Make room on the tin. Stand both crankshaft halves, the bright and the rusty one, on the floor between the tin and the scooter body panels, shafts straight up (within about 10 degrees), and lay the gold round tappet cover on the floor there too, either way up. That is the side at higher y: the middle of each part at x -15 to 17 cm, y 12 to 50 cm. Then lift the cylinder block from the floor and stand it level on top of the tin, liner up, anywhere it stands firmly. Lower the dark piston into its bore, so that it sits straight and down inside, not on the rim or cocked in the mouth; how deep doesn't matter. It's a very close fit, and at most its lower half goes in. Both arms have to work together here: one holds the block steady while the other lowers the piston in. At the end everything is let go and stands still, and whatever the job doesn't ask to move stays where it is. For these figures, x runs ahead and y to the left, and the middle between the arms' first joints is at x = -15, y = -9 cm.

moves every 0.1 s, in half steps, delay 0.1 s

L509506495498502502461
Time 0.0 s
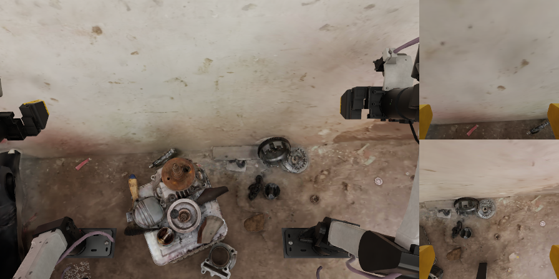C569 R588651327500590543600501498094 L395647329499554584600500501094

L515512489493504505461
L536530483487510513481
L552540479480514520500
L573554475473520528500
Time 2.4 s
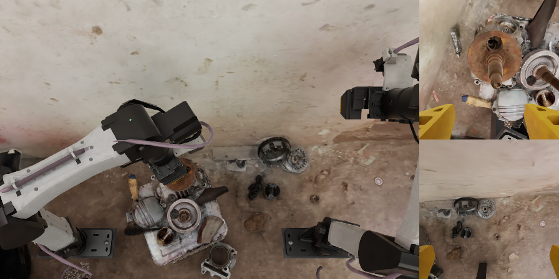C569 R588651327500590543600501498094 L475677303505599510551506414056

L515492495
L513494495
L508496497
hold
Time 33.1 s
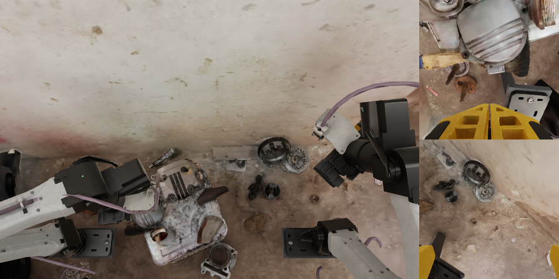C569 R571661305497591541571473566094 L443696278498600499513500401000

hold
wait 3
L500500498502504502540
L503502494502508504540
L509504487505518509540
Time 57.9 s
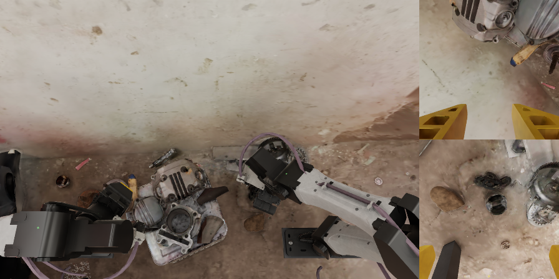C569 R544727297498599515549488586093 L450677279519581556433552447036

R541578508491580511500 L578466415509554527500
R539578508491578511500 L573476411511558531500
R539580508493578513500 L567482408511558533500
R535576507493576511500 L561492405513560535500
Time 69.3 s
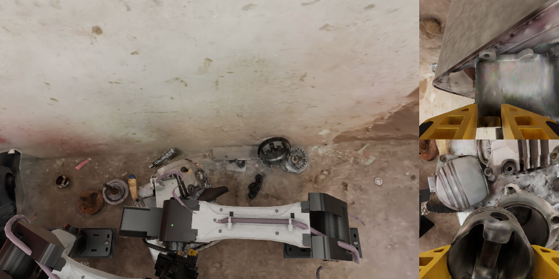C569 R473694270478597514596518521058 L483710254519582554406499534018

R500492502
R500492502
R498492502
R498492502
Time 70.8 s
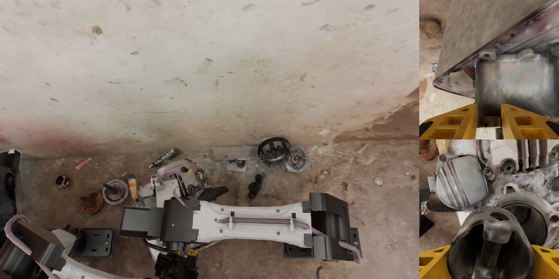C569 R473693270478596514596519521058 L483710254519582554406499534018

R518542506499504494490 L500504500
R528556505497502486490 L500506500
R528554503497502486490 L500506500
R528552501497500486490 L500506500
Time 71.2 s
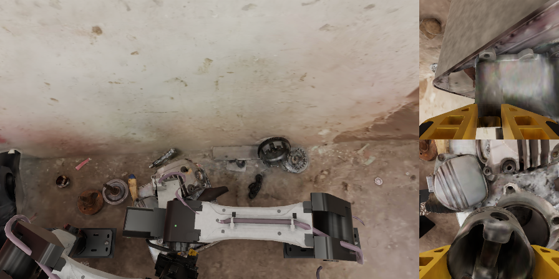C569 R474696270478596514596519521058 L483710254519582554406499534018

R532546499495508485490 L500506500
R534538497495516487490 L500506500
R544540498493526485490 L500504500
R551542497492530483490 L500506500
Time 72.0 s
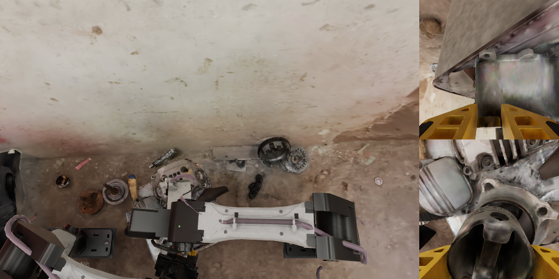C569 R478697270481597515598519502058 L483710254519582554406499534018

R547542496493528485490 L498504502
R545544494491530485490 L498504502
R533540495493522491490 L498504500
R523538494493514493490 L496504500
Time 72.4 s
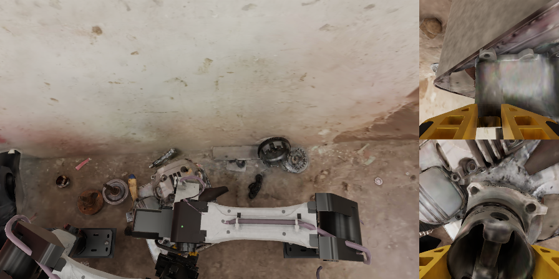C569 R480698270483597516598519489058 L484710254520582554406500534018

R519536494495508493490 L494504501
R521534494495504491490 L494504501
R523532494495502489490 L494504501
R523534494495502489490 L496504502
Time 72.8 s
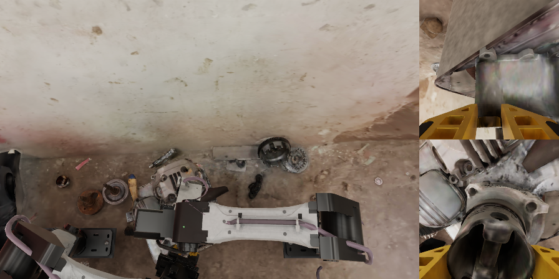C569 R480699270482597516597520486058 L484710254520582554406500534018

R523532494495500489490 L496504502
R523532494495500489490 L494504501
R523532494495500489490 L496504502
R521532494495500487490 L496504502
R518530496497500490490 L496504502
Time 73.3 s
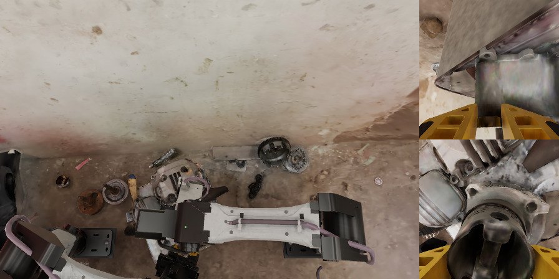C569 R480699270481597516597522486058 L484710254520582554406500534018

R517530496497500490490 L496504500
R517530496497500488490 L496504500
R517530496497500488490 L496504500
R517530496497500488490 L496504500
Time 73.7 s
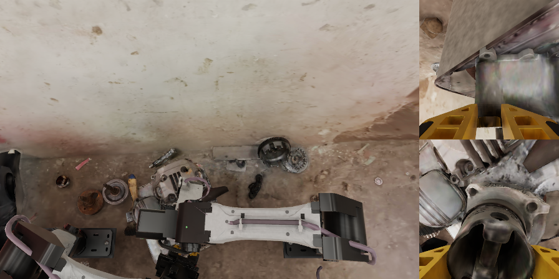C569 R480699270480597516597522486058 L484710254520582554406500534018

R517530496497500488490 L496504500
R517528496497500488490 L496504502
R517528496497500488490 L496504500
R517528496497500488490 L496504500
R517528496497500488490 L496504500
R517528496497500488490 L496504500
R517528496497500488490 L496504502
R517528496497500488490 L496504500
R517528496497500488490 L496504500
R514524497494500483490 L496504500
R512520497492500479490 L496504502
R508522497491500473490 L496504500
R505526494489500469490 L496504500
R503528492489498469490 L496504500
R501532492491498469490 L496504500
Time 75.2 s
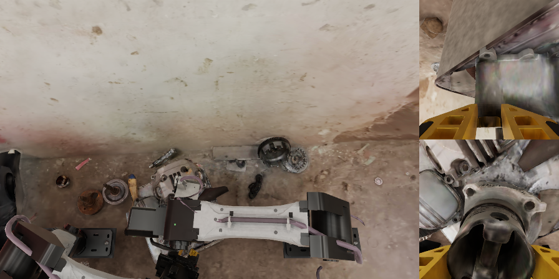C569 R480698271491599514598511485058 L484710254520581555406500534018

R499538492491498471490 L496504500
R497546494491498473490 L496504500
R501552494486498479490 L496504500
R505556494480498482490 L496504500
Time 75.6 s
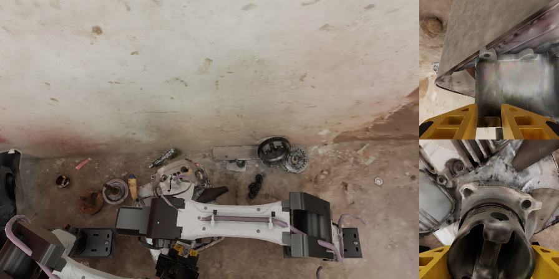C569 R479699271500599512599502485058 L484710254520581555406500534018

R503554492486498481490 L496504500
R499546490494496479490 L496504500
R499548488502496482490 L496502500
R501548488507498487490 L496504500
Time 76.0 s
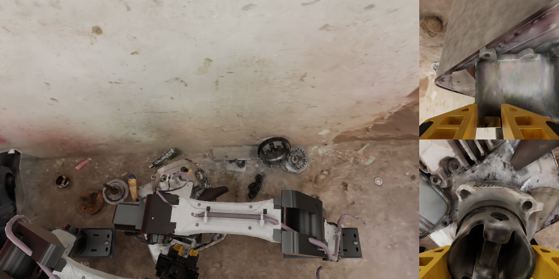C569 R479700271503600509599499484058 L484710254520581555406500534018

R507550491507498491490 L498504500
R511552489505498492490 L498504500
R515554491497498492490 L496502500
R515554493491498489490 L496502500
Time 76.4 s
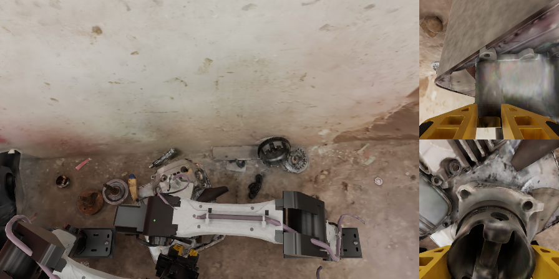C569 R479701271500599511599502484058 L484710254520581555406500534018

R513552495489498485490 L498502500
R508552497488498481490
R505552490490496479490
R501554488496496480490
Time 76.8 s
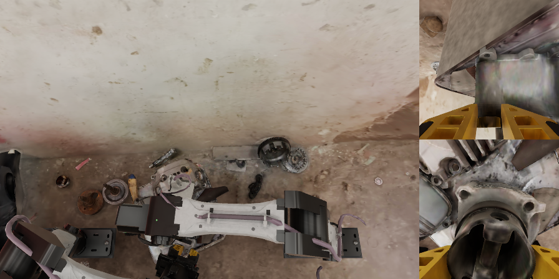C569 R479702271501600510599501484058 L484710254520581555406500534018

R503552486500496484490
R505552490503498486490
R507554491501496488490
R513556491499496488490
R509548493499496490490
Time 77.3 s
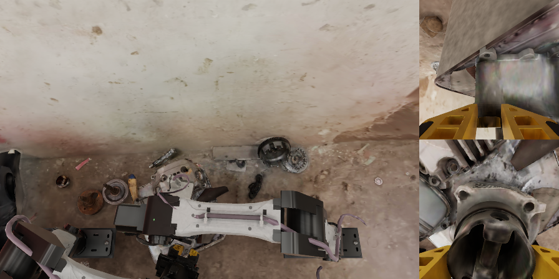C569 R479702271501599510599501484058 L484710254520581555406500534018

R504538496499496490490
R504536496499498490490
R502536496499498490490
R502536496499498490490
R502536496499498490490
R502536496499498490490
R502536496499496490490
R502536496499498490490
R502536496499498490490
R502532496499498488490
R503526494502498484490
R500536496496498483490
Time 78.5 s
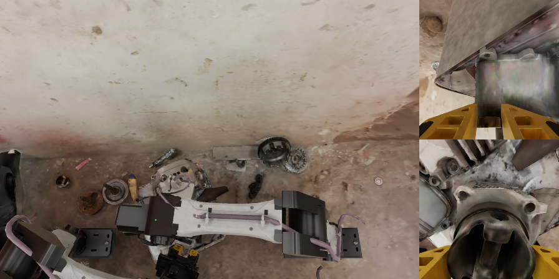C569 R479702271501599510599500484058 L484710254520581555406500534018

R500544498490498483490
R501546494496498482490
R499546490502496482490
R501546488505498486490
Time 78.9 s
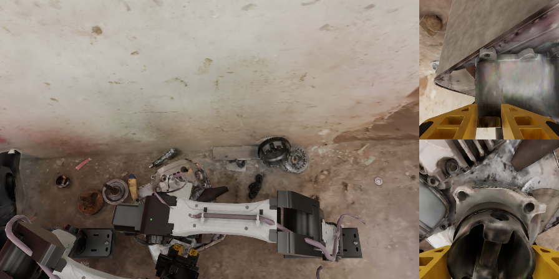C569 R479702271504599510599498484058 L484710254520581555406501533018

R505548488509498489490
R509548487505498492490
R515548489501498492490
R513548491493496489490
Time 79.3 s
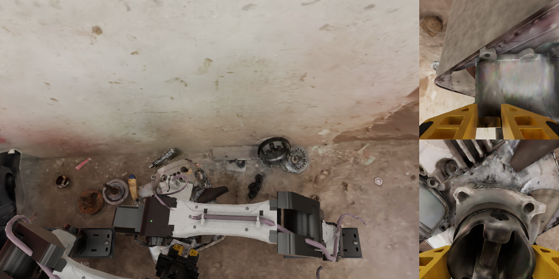C569 R479702271502599512599500483058 L484710254520581555406500534018

R511548493489496487490
R509548495490496483490
R505548492490496481490
R501548490496496482490
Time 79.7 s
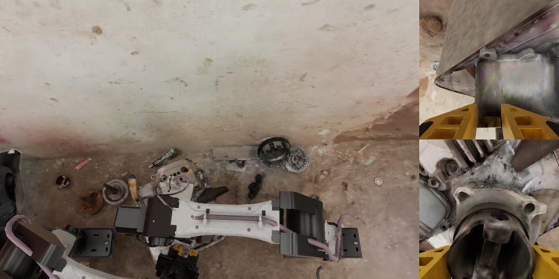C569 R479702271502599511599499483058 L484710254520581555406500534018

R501550488500496484490
R503550488501498486490
R507552489503498488490
R505542492501498490490
R503532494499498492490
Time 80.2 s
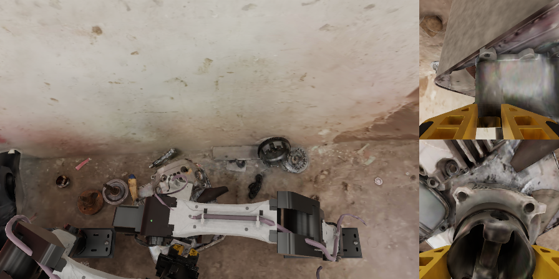C569 R479702271503599511599499484058 L484710254520581555406500533018

R503532494499496492490
R503532494499496492490
R503532494499498492490
R503532494499498492490
R503532494499498492490
R503532494499498492490
R503532494499496492490
R503532494499498492490
R504530496495498493490
R506526499488498495490
R510536499483498492490
R513544495477496492490
R509544493483496488490
R507544491490498483490
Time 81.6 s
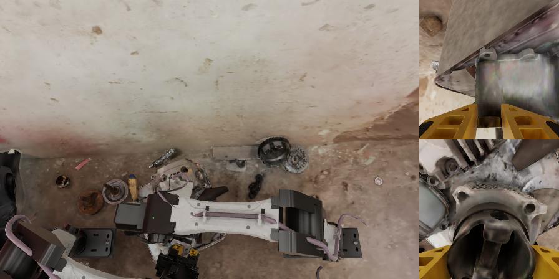C569 R479702271502600508599499484058 L484710254520581555406500533018

R505544488498498484490
R503546486503496486490
R507546493503498490490
R511546493503498492490
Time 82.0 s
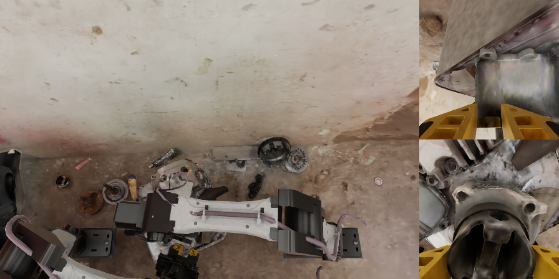C569 R479702271503600508599499484058 L484710254520581555406500533018

R517548494497498492490
R517548496491498491490
R514546497489498487490
R510546497488498483490
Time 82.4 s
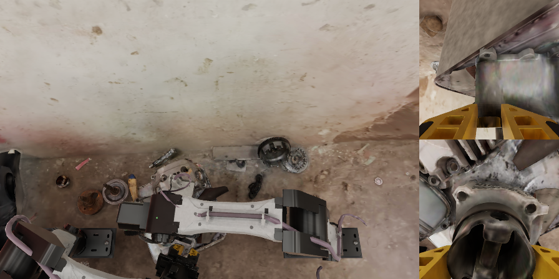C569 R479703271500600508599502484058 L484710254520581555406500533018

R509546493490496481490
R503546490494496481490
R503548488498496484490
R505548490501498486490
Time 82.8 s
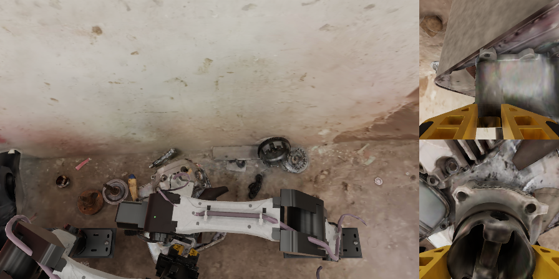C569 R479703271501600508599500484058 L484710254520581555406500533018

R504538496499498490490
R502530498499498494490
R504530498497498494490
R504530498499498492490
R504530498499498492490
R504530498499498492490
R504530498499498492490
R504530498499498492490
R504530498497498492490
R504530498499498492490
R505528494503498490490
R503526492509498487490
R503536488513498485490
R502546484518498484490
R505546486511498487490
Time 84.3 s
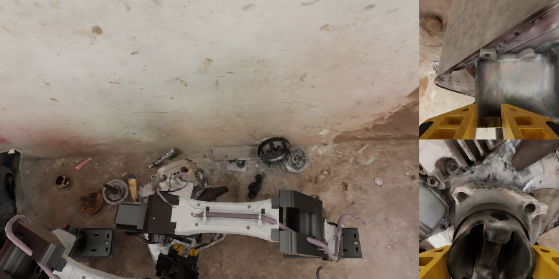C569 R479703271502599511599500484058 L484710254520581555406500533018

R509546489503496492490
R511546491491496489490
R513546493485496487490
R507546493486498483490
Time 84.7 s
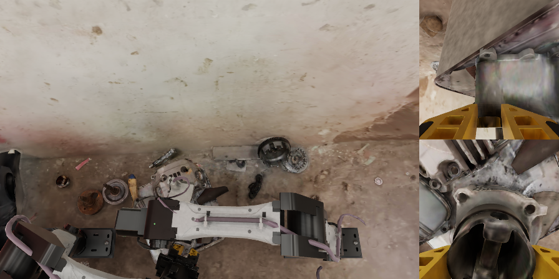C569 R479703271501599514599501484058 L484710254520581555406500533018

R503546490488496481490
R499546486494496481490
R500546484500496484490
R503548486501496486490
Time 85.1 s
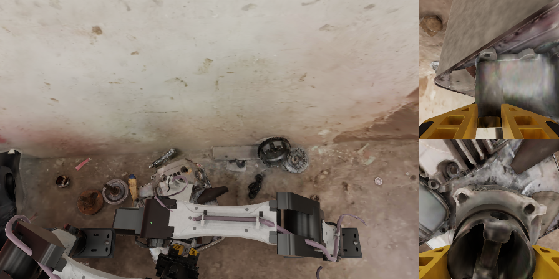C569 R479703271504599513599499484058 L484710254520581555406501533018

R505548486503498490490
R509548487499496492490
R513550487495496491490
R513550491491498487490
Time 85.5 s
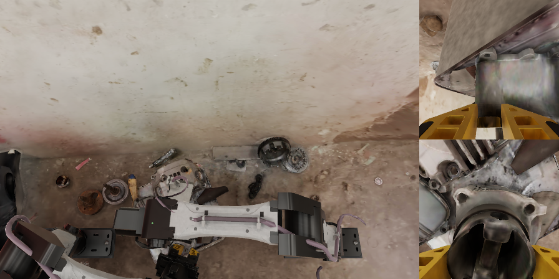C569 R479703271502599514599501484058 L484710254520581555406501533018

R511548491487498485490
R507540493493498487490
R499528492497496490490
R499530492497496490490
R499530494497498492490
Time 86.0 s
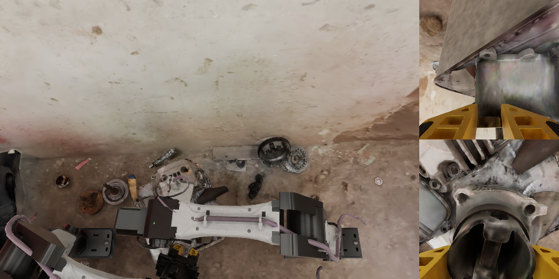C569 R479703271502599514599501484058 L484710254520581555406501533018

R499530494497498492490
R499530494497498492490
R499530494497498492490
R499530494497498492490
R499530494497498492490
R499530494497498492490
R498522496499498494523 L498502498500502502518
R498514498498498496523 L500502500500500502518
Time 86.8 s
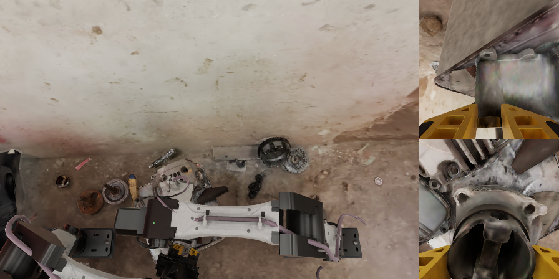C569 R479703271502599513599500484060 L484711254520581555406500533020

R498506500500500498519 L500500500500500500514
R494486503501500506500 L508488499501500494500
R487472507503500508500 L508480497501500492500
R483466506503500508500 L509476495501500492500
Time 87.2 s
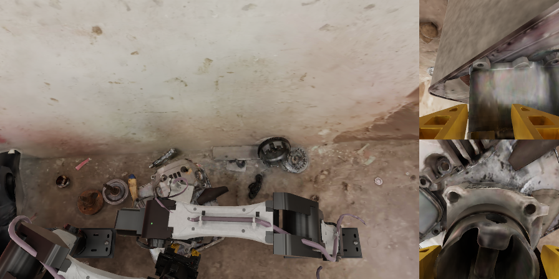C569 R480706270505599511599497484080 L483713254517582554406497533034

R479448508505498513500 L505466488501500492500
R469432509504498518500 L506456482501500492500
R469410509504498520500 L511440473499500488500
R471390509504498522500 L510428463499500486500
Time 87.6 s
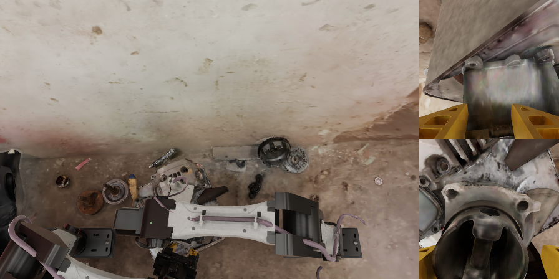C569 R481702270506599511599496484080 L481711254513582556406492533034

R475380508504498524500 L512418459498498482500
R481378508503498526500 L514412459496496480500
R493394507504498524500 L516416463494496477500
R503410506504498522500 L517422466494498477500
